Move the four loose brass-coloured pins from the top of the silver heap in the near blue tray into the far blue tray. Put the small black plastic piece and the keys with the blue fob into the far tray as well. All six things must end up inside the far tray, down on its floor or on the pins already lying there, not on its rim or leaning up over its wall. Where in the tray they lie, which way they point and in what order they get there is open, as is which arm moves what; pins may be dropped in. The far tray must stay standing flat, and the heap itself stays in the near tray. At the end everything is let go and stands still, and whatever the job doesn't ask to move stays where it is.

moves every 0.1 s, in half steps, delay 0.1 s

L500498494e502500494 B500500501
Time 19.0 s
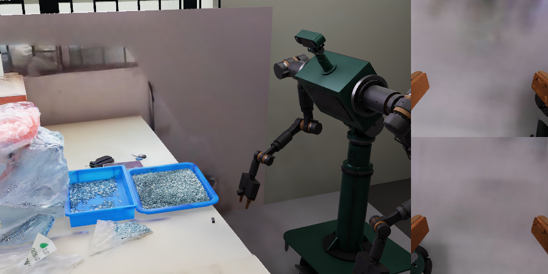C520 R552801819475597491466500594072e634700857 L655804634481598492463500593072e732692657 E500537

R501500496 L494490476500496504500e508498475
R501500496 L493482454501492507500e516492450
L490472434501488509500e520488428
R503500497 L483458418502486512500e521480409
R501500496 L475446411505484515500e522472390
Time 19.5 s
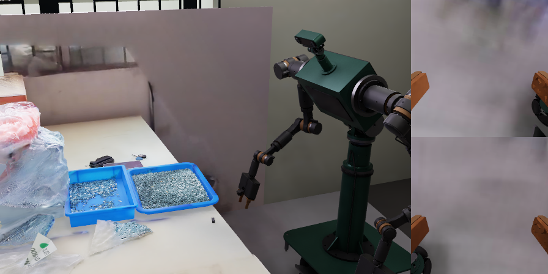C520 R552801819475597491466500594072e634700857 L653799621476597492452495588072e735688644 E500537

L464434406509482516500e517462376
L454422411511482515500e509452364
L442412423513484516500e498442359
L434400439519486516500e487430355
L429394457523486513500e473420358
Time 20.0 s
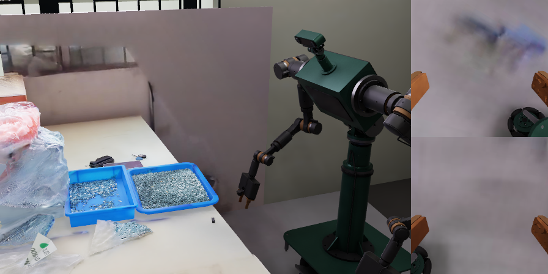C520 R552801819475597491466500594072e634700857 L641777601462593500438474574072e735675611 E500537

L427392477524488510500e458412363
L430392502526490504500e446406371
L437398522528492500500e435406383
L446404539529494498500e428404400
L456412551526496493500e422408415
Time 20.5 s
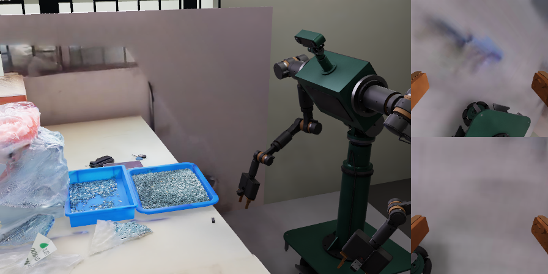C520 R552801819475597491466500594072e634700857 L623750604457588520430454554072e723653580 E500537

L467424560526498489500e420414430
L478434560522498487500e423422445
L489446556519498486500e432432460
L495458550515500489500e443446471
L497470535510500491500e456460480
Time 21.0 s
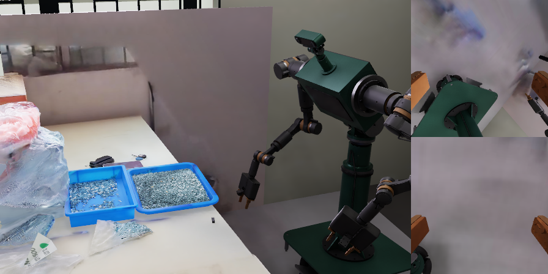C520 R552801819475597491466500594072e634700857 L618733619466586537422452540072e706635566 E500537

L502484522505502493500e472476489
L499492508e489490496
hold
hold
hold
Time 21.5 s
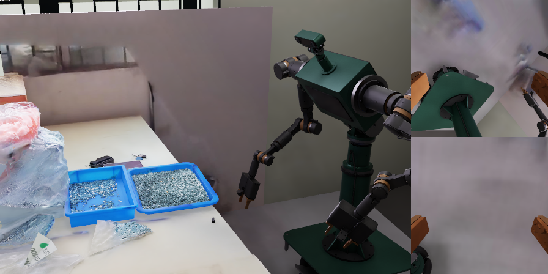C520 R552801819475597491466500594072e634700857 L618731621468586539421453539072e700629563 E500537

hold
L496494500e498498499
L487484495499498497500e485484494
L473470491499494497500e466464489
L461456491497494497500e449444486
L459446494497494492500e432430488
L448432501497492490500e418412491
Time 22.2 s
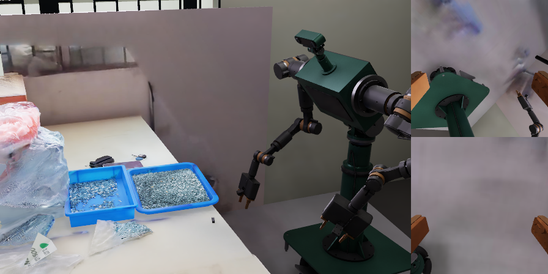C520 R552801819475597491466500594072e634700857 L611722620470588537417457535072e690618562 E500537

L439418506495490491500e409398502
L448418522496490490500e402390514
L451416532494490489500e400382529
L456416545493488486500e397378547
L468422558491488486500e399378565
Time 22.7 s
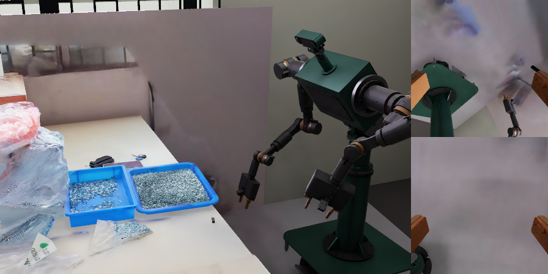C520 R552801819475597491466500594072e634700857 L597700627476592530408469524072e666590568 E500537

L480430565489488485500e405380581
L496442569487488484500e412386596
L508454572485488483500e421396606
L521468566483488484500e431410612
L532478560484486485500e443422615
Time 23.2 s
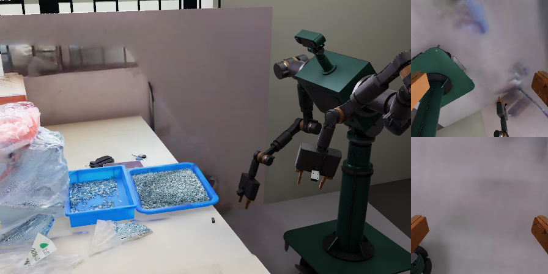C520 R552801819475597491466500594072e634700857 L597685646488598517402486512072e644563591 E500537

L538488550484486485500e455436611
L538494541482486486500e461448607
L537500532483488489500e470462596
L534504522487492490500e480472578
L527504513490494494500e488482558
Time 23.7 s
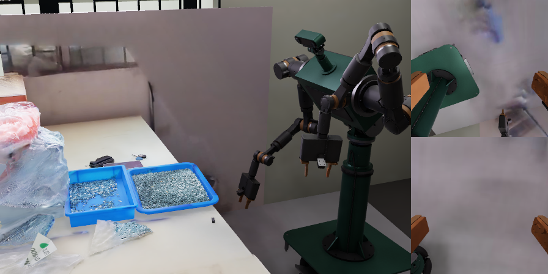C520 R552801819475597491466500594072e634700857 L607684657499600503400499500072e634550615 E500537

L515502506494496498500e494490532
L506500502e497496512
hold
hold
hold
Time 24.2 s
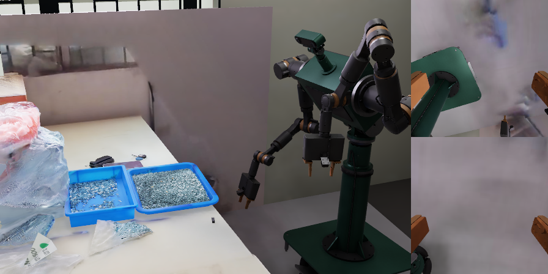C520 R552801819475597491466500594072e633700859 L609684657500600500400500498072e633547622 E500537

hold
R498498510500502500500e501498507
R490490535497508501500e500492528
R478478566496518505500e497484557
R465462592493524506500e493474581
R456446610491528507500e490460600
R448426619488532508500e484446614
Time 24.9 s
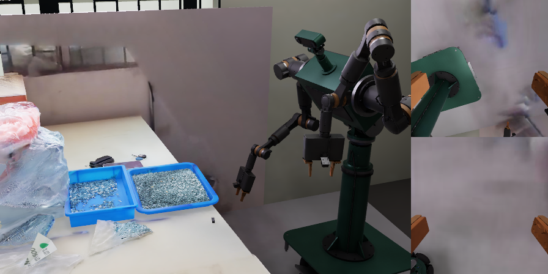C520 R544793836470595490483505598072e631693874 L609684657500600500400500498072e633547622 E500537

R445406616486530509500e479430623
R441388605484528509500e470412628
R444374581480526507500e464398623
R445362558478522506500e455384618
R457360528476518501500e446374603
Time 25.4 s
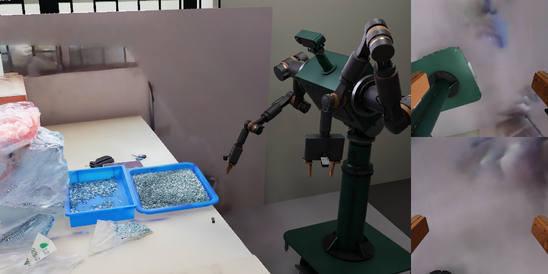C520 R529762859459589481510525596072e623670904 L609684657500600500400500498072e633547622 E500537

R468362500475514497500e439370588
R481372477476510490500e433370570
R497386460477508487500e432376552
R507404451482506486500e434386536
R516422448484504485500e442404522
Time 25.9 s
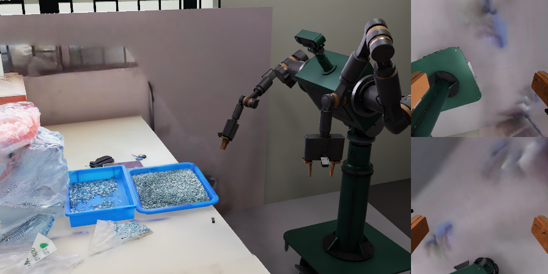C520 R526730852464587465525545586072e608640922 L609684657500600500400500498072e633547622 E500537

R521438452486502486500e450420512
R519458462490500487500e461440506
R513478479497500492500e478468502
R504492495e493488501
hold
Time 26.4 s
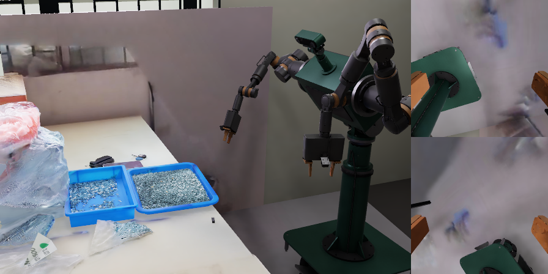C520 R530720843472587459530549582072e598624924 L609684657500600500400500498072e633547622 E500537

hold
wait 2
R496496505e496490500
R487486521505504498500e485470500
R475470542513510494500e468444500
R463452550520512493500e450420495
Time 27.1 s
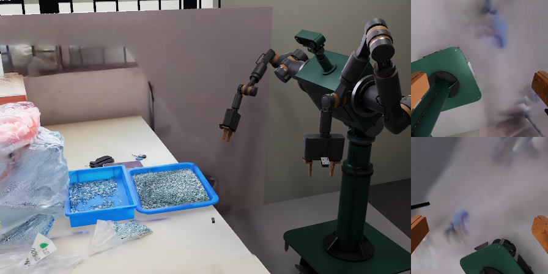C520 R527716848472589464534544583072e593617923 L609684657500600500400500498072e633547622 E500537

R452438543523512492500e431406483
R447426524523514490500e415398470
R441418496525512493500e400396454
R448420462524508493500e386400435
R465430426519506490500e376414416
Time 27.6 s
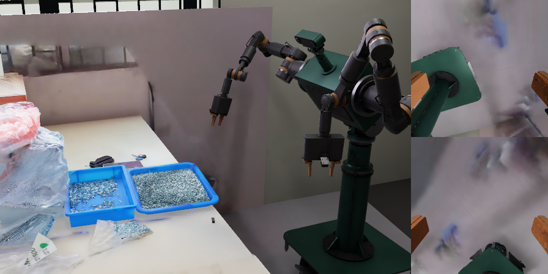C520 R514697852477597488549522584072e572593914 L609684657500600500400500498072e633547622 E500537

R477438394514502491500e375432403
R498452370513500488500e373454391
R522470354510498485500e377476382
R545482350507494483500e390496381
R560490360504494484500e406510390
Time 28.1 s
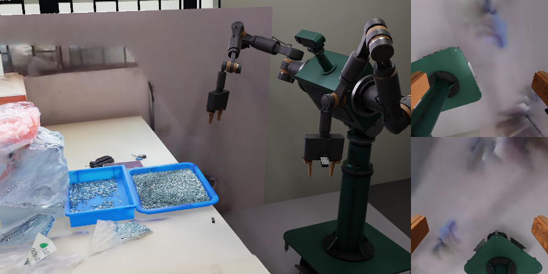C520 R516685818488599499553507585072e542581888 L609684657500600500400500498072e633547622 E500537

R568494378502494484500e425520401
R565496403501494486500e444524419
R551496426500494489500e460520439
R533498460499496493500e479514466
R512500486e494506489
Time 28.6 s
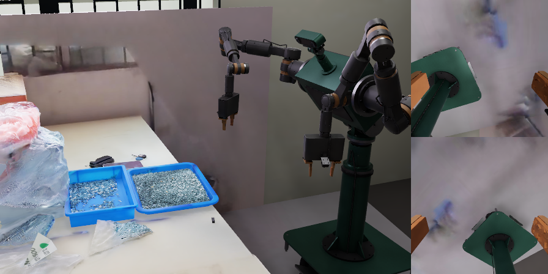C520 R530683795499600500549500587072e527585868 L609684657500600500400500498072e633547621 E500537

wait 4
B505500500
B510500500
B514500500
B518500500
B519501500
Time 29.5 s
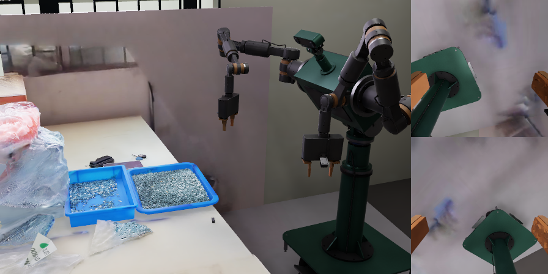C520 R528683794500600500549500587072e524585866 L607684656500600500400500498072e631547621 E500537

B520501500
B520501500
B520501500
B520501500
B519501500
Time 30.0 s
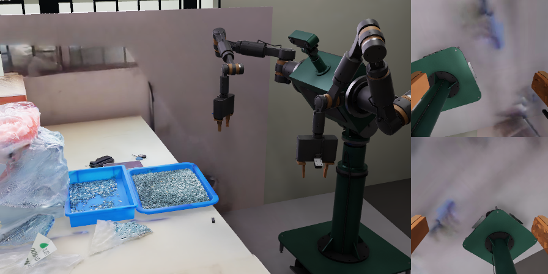C520 R522683791500600500549500587072e519585864 L601684654500600500400500498072e625547618 E500537

B519501500
B519501500
B519501500
B520502500
B520502500
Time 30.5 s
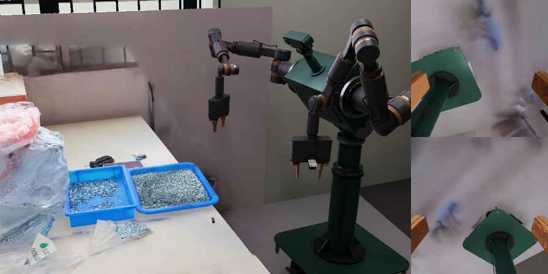C520 R516683789500600500549500587072e513585862 L595684651500600500400500498072e620547616 E500537

B520502500
B520501500
B519501500
B519501500
B519501500
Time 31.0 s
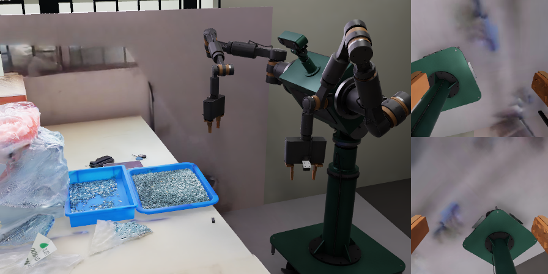C520 R510683786500600500549500587072e507585859 L589684649500600500400500498072e614547613 E500537

B519501500
B520502500
B520502500
B520502500
B520501500
